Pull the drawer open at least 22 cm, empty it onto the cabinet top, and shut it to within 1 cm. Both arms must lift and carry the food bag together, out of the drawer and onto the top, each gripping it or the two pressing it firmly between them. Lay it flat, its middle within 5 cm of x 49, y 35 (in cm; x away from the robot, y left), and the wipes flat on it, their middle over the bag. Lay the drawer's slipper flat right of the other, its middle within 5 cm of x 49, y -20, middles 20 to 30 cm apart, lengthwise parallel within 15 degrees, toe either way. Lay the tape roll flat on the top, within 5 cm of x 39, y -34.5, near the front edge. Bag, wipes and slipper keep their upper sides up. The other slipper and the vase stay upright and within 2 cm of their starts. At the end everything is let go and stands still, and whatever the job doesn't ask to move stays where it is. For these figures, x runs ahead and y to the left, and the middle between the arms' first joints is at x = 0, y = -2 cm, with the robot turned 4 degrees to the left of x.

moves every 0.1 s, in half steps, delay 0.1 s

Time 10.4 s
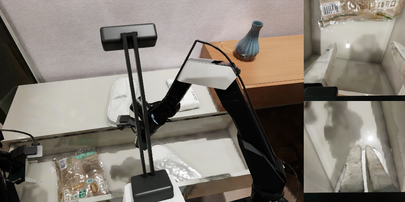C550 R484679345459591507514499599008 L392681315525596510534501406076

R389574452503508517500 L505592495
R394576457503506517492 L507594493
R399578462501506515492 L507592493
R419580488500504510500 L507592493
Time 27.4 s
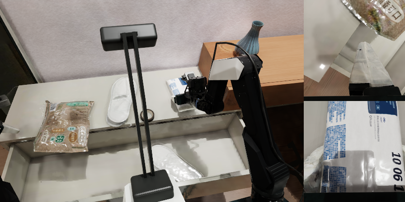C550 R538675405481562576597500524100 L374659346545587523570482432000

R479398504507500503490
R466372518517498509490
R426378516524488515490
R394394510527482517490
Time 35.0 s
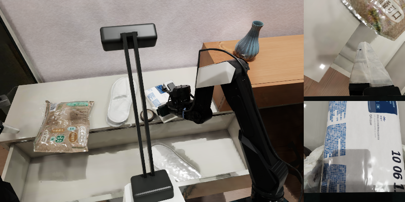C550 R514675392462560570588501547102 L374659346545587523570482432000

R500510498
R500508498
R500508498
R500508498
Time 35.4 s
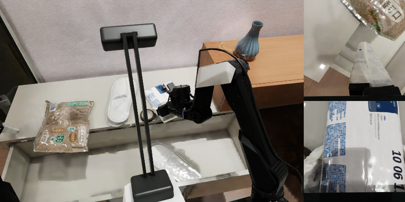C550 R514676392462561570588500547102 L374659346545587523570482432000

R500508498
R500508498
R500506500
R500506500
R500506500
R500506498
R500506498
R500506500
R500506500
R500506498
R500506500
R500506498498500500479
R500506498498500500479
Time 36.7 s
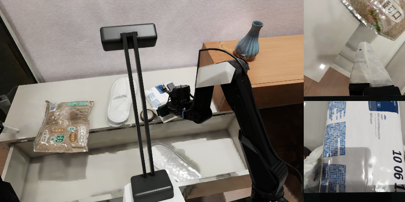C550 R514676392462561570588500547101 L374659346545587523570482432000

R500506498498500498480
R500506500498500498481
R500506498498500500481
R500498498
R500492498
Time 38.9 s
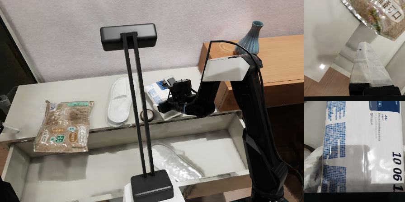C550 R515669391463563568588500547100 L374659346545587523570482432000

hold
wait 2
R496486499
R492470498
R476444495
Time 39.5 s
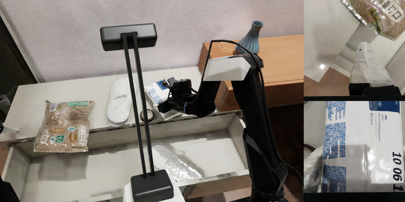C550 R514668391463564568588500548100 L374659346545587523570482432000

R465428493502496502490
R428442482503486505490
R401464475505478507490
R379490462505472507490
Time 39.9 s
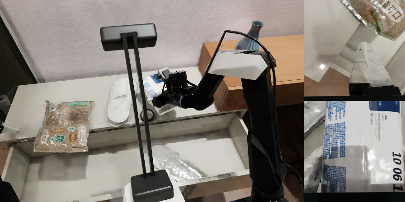C550 R505657389459561568586500552100 L374659346545587523570482432000

R376502458503470505490
R371500459503470505490
R373496461505470505490
R371496461505472507490
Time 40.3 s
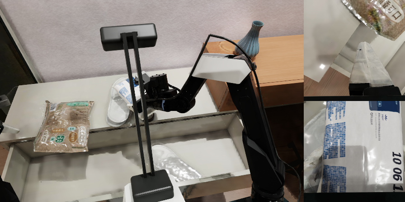C550 R483656383445558560574501567100 L374659346545587523570482432000

R373502459503472507490
R371504459503472505490
R373504459505472505490
R372504457505472507490
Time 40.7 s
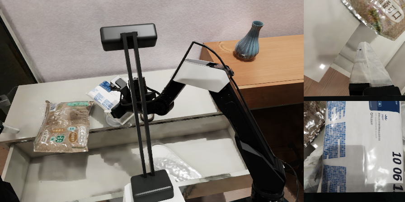C550 R462655377434554552562501578100 L374659346545587523570482432000

R374506457503474507490
R373508459503474505490
R373506459505474505490
R391514465503480505490 L521486508498496491500
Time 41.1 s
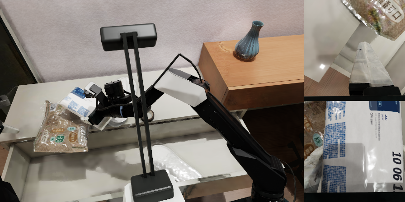C550 R435656369423550539545500589100 L374659346545587523570482432000

R410524468501484504490 L540474516495492485500
R435538475502492502490 L572456530495488475500
R453546481 L596448541492488468500
R472542485 L609466545492498468500
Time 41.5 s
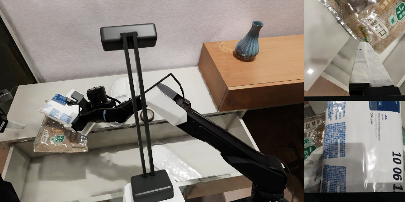C550 R421660365419547533538500593100 L380655348551583523573472437000

R484534489 L611492548492506468500
R493522497 L615518549492512470500
R496524497 L617534549492516470500
R499524496 L587536535496516479500
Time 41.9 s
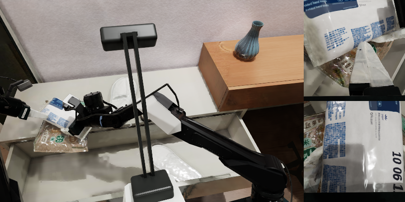C550 R417665363418546534538500593100 L403652358569570517564452440000

R501528494 L557534521498510487500
R501526494 L527530509
R502522492 L518530503
R500518490498496498514 L513528498
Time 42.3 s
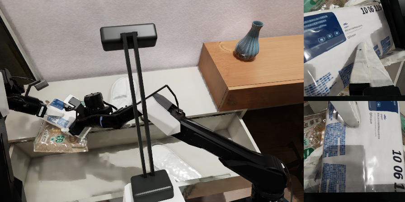C550 R416666364418546534539500592100 L412657363575565514557447437000

R500518490 L513528498
R500512490 L509528498
R500506490 L505528497
R500492492 L501530496
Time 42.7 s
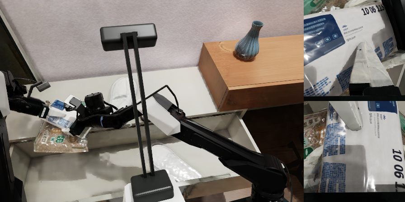C550 R417666365418546534538500592102 L413658363575564515557448437000

R500478492 L499532496
R498464491 L499528496
R494452491 L497526495
R492448490 L494526497
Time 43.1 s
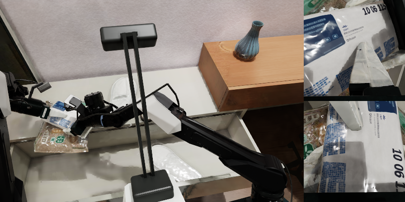C550 R418667364420550534538499592102 L414659363577563514556446437000

R487444491501498506500 L494524497
R485446491500498508500 L494524497
R485446493502498511500 L494524497
R483446493502498513500 L494522497
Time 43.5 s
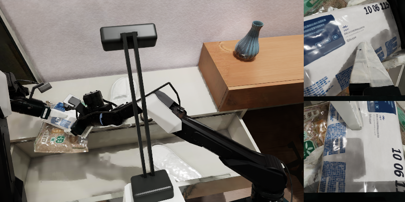C550 R419667364422553533538498593102 L414660363577562514556445437000

R483446493502498513500 L494522499
R483448493502498513500 L494522499
R483448493502498513500 L494522497
R485450493502498513500 L494522497
R485454493502498511500 L494522497
R487458495502498511500 L494522497
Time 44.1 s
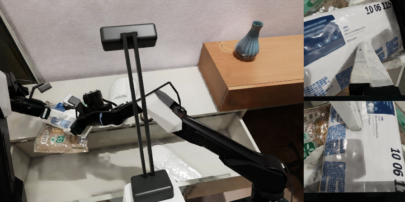C550 R419666364421552533538499593102 L414660363577563514556446437000

R489464496502498511500 L494522497
R495486495 L496522497
R521576506498504479500 L498520498
R526612511495504475500 L498518498
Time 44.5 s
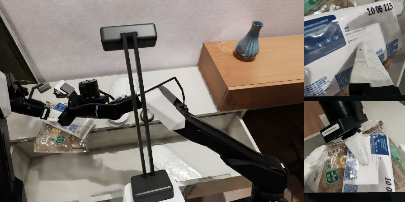C550 R414647362413538533536502593101 L413660363576563514556446437000

R514568501497500485500 L498516498
R505516505 L496516497
R501490506 L496516497
R499492504 L498516498
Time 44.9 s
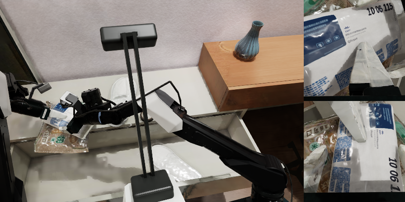C550 R417660363418547532536500593101 L413661363576563514556446437000

L498516498
L496516497
L496516497
R500504498 L498516498
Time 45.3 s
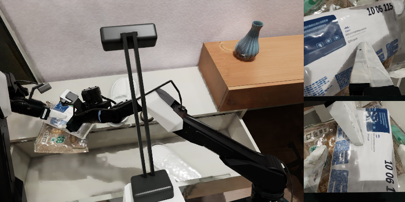C550 R416658363418546533537500593101 L413661363576563514556446437000

L498516498
L498516498
L496516497
R513494494 L494508499
R529486487 L492498500
R552470482 L484482499
R569456481500500500500 L478462500
R598468499500490480500 L468454476498490510514
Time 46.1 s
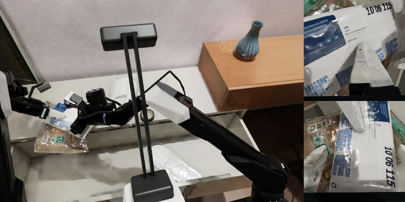C550 R423657360418547532537500593101 L412659363576564512556446437000

R619484515499482461500 L466454453499480518509
R635492538498480449494 L472466413498462534524
R589492537500490467494 L486480434501470527518
R589494535501488465500 L491490409499462535511
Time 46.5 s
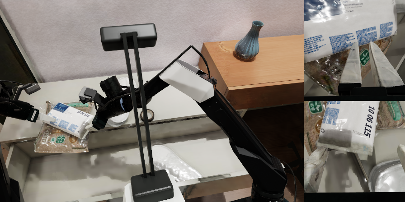C550 R442655360428565523525493597099 L406655356566573519569452446016

R612506530499480451500 L486498383497450546521
R640504543497478440500 L485496365498442555520
R636496557500480445494 L500504372494438550528
R631504550500480447494 L516512383494436544518
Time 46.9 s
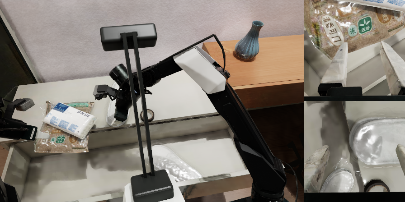C550 R466657366454588513506488599095 L401656336529590533595477477049

R619528539499482451500 L552526422493442527521
R607544535498484457500 L577536458492448511512
R581546526498488467500 L596546478490452500517
R559542520499492475500 L601552483488450498512
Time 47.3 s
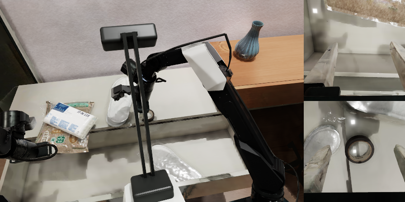C550 R488662373482598509489489599090 L407661322493595532596498527075

R528522512498498487500 L590548487488462498512
R511508504 L574538488491478496507
L540518493494490497500
L519504498
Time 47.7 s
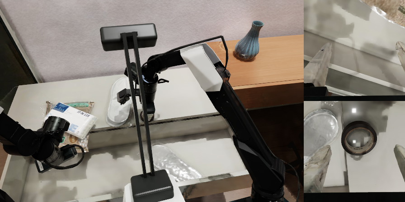C550 R493666375490599508485491598090 L420670319485596522585501552089

R502498502 L506496501
R502498502 L504496501
L502498500
hold
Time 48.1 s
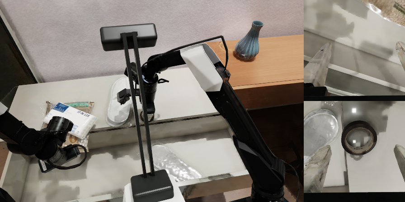C550 R493666375490599508485491598090 L421670320486596522585500552090

hold
hold
hold
hold
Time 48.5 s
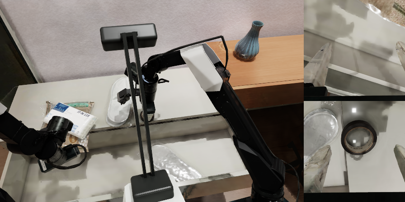C550 R494666375490599508485491598090 L422670320486596523585500552090

R502514500
R504530501500498498500
R508548500499498496494
R509560498497500495494
R507548495
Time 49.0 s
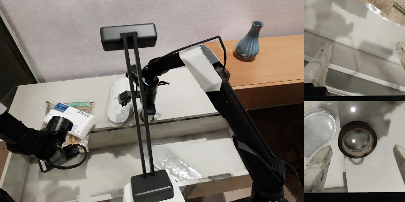C550 R495671376491599509486490598087 L422670320486596523585500552090

R503530494
R499512496500498500460
R496504499500498502460
R498502498500498500474
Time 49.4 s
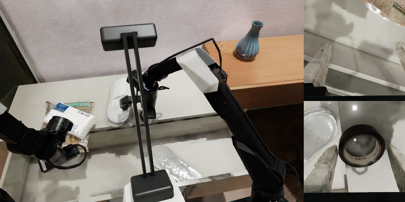C550 R495676375493599508486491599071 L422670320486596522585500552090

R498502498500500500483
R498502498500500500483
R498502498500498500483
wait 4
R506482501
R512462502
R539444510
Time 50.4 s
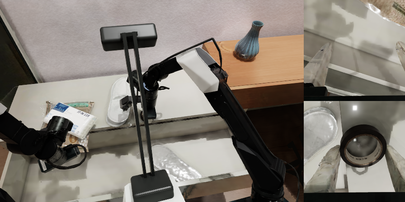C550 R496675375493600507485492598063 L422670320486596522585500552090

R562436518
R605456526
R634484532
R652498533
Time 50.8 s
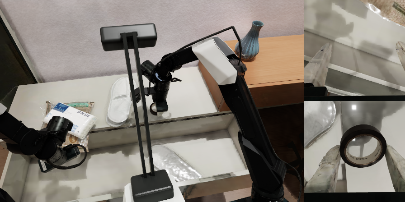C550 R509667378492599507483491598063 L422670320486596522585500552090

R652500533
R650498533
R652498533500506498490
R643504532500506498490
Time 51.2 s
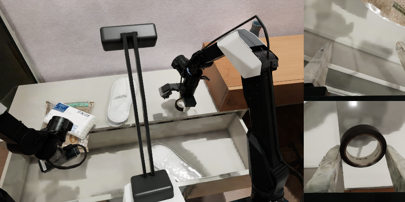C550 R537667384491599506482492598063 L422670320486596522585500552090

R633510530502506498490
R602530522502506498490
R577544515501506496490
R538540505
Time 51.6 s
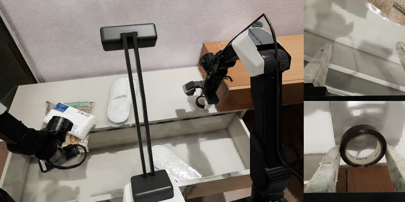C550 R559671389492599508484490598063 L422670320486596522585500552090

R516528499
R504514499
R500508500
R500504500500500500518
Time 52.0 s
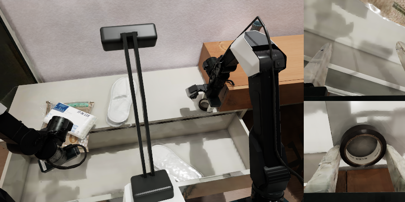C550 R562676389493599508485491598063 L422670320486596522585500552090

R500502500500500500518
R500500500500500500514
hold
hold
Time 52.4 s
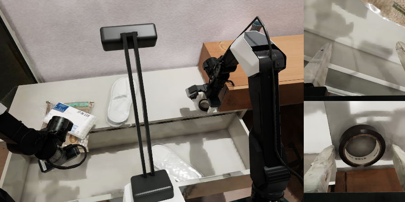C550 R562676390493599508485491598079 L422670320486596522585500552090

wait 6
R500482500 L501510504
R500462500 L501520506
R489438484500508500500 L502534513
R479422470502516498500 L499542514
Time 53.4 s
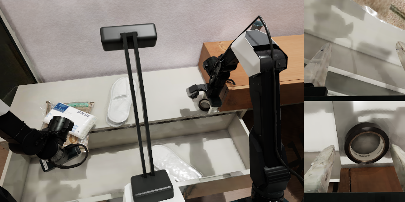C550 R562673387493600505486494599079 L422672321487596523585499552090

R454440422500530498510 L495530517
R437464384497544495510 L490514520
R425482361493544497513 L489502526
R424488363493540497508 L490500529
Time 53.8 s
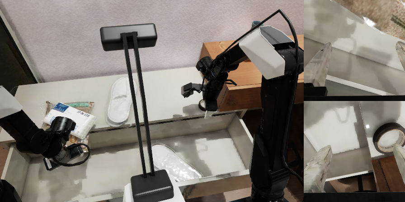C550 R555664372499600505514495599090 L422676324487597522586499552090

R430506375494536499509 L487500538
R437524384494532499505 L482500550
R446556398494528497500 L475500558
R452578409493524497500 L472498562
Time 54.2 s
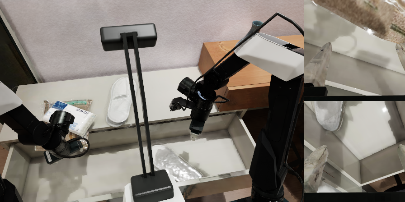C550 R542666349502600501544498590100 L420677330488597521586500551090

R463600419493520497500 L467498565
R467608426494518497500 L465498567
R478612443495516495500 L460498568
R486612457495510495500 L461500566
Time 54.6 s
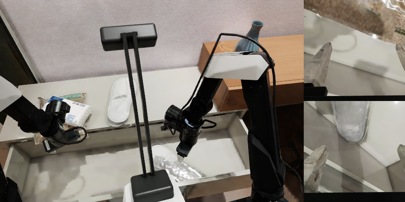C550 R534685335504600497558500581100 L415677341488597521586499551090

R494610477496506497500 L461500566
R502610488 L461498566
R505586497 L464498560
R505566497 L467498555
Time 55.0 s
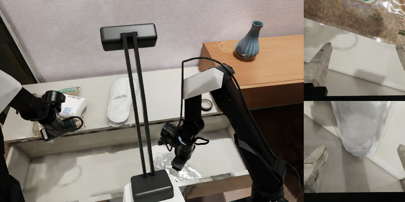C550 R533705331505600496561500579100 L409677351488597521586500551090

R500532502 L476498538
R497512506 L483498527
R497500506 L489500514
R495500505 L492500511
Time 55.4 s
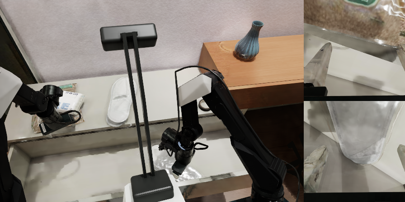C550 R534712330506600495561500579100 L406677357488597521586500551090

R495500505 L493498507
R495500505 L493498507
R497498504 L493498507
L493500507
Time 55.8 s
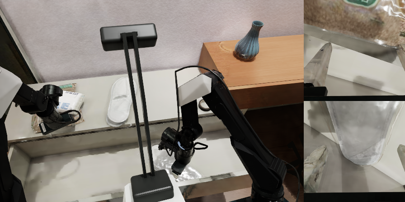C550 R533712330506600495561500579100 L406677357488597521586499551090

L495498505
L497498506
L497498504
hold
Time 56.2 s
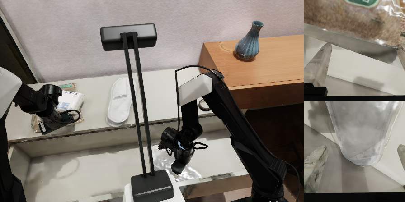C550 R533711330506600495561500579100 L406677358487597522586500552090

hold
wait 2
R502516500
R502532500
R506558499500498498500
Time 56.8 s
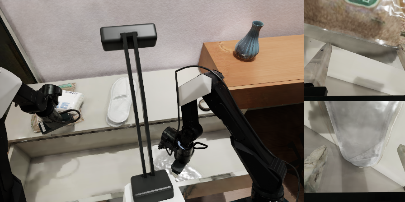C550 R533713331505600496561500579100 L405677358487597522585500552090

R507574497
R509572496
R507562495
R505540497
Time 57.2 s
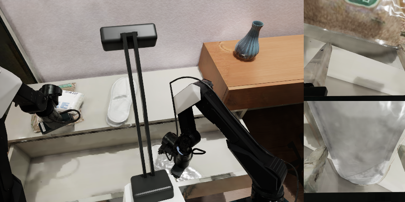C550 R534725331506600496561500580100 L405677358487597522585500552090

R502522498
R502510498
R500504500
R500502498500498500460
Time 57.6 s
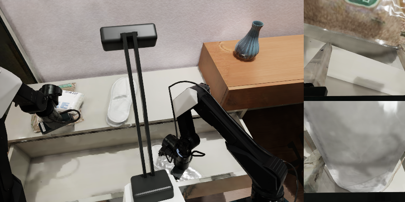C550 R534728331506600496561500579100 L405677358487597522585500552090

R500502498500498500460
R500502498500498500460
R500502498500498500460
R500502498500500500460
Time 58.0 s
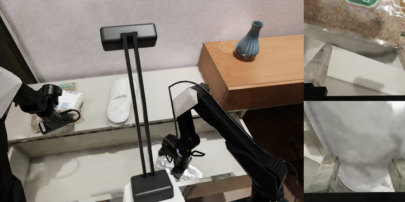C550 R534729331505600496560500580062 L405677358487597522585500552090

R500502498500500500460
R500502498500500500460
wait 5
R500492500 L504498491
R500482502 L510496480
